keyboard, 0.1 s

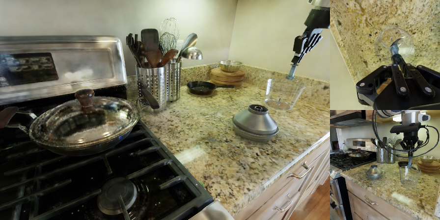R 502 116 636, -7 98 18, -89 2 -46, 12. Camera 317, 0 46 89, 100 1 0

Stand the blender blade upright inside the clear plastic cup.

> x12
